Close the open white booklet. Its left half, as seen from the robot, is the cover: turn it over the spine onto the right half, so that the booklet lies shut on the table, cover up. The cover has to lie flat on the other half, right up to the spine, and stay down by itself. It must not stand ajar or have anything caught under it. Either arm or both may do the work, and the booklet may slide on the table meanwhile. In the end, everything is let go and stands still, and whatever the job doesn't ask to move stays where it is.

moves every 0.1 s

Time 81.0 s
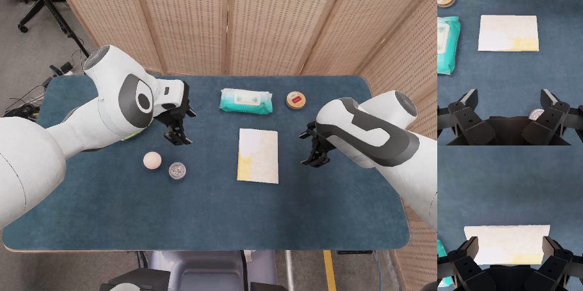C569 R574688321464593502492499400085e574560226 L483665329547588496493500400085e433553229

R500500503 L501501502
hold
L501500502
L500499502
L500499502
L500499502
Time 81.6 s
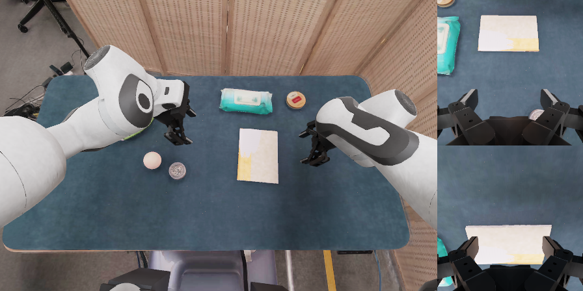C569 R574688322464593502493500400085e574560227 L484666329547588496493500400085e433553230

hold
hold
hold
hold
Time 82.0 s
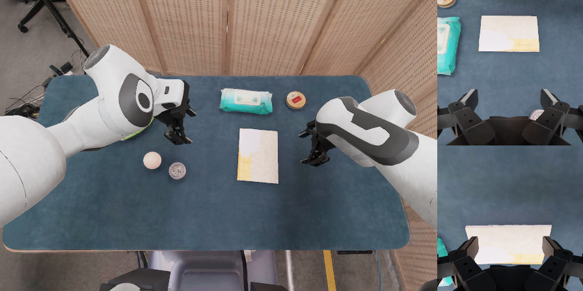C569 R574688322464593502493500400085e574560227 L484666330547588496493500400085e433553230

hold
hold
hold
hold
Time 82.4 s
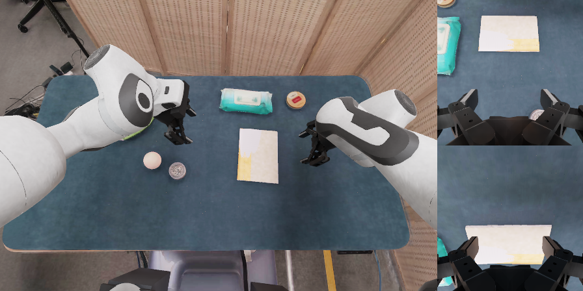C569 R574688322464593502493500400085e574560227 L484666330547588496493500400085e433553230

hold
hold
hold
hold
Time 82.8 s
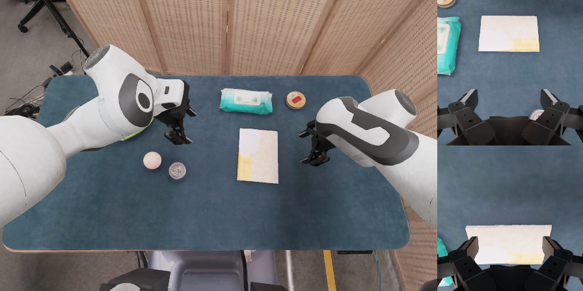C569 R574688322464593502493500400085e574560227 L484666330547588496493500400085e433553230

done
